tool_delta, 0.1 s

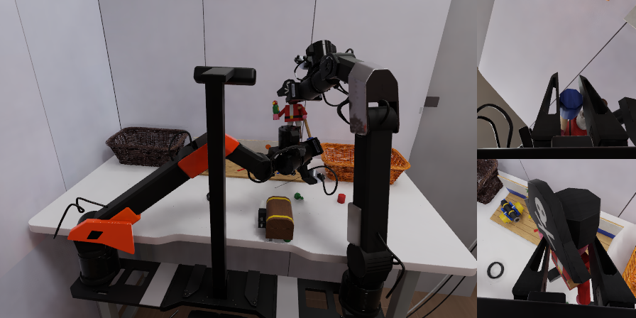R 177 219 960, -33 52 79, 94 11 32, 36. L 242 340 890, 59 -1 81, -68 54 50, 20. Camera 520, 0 41 91, 100 -1 0

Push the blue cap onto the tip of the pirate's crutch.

R497505503498499500464 L522500499497504502480
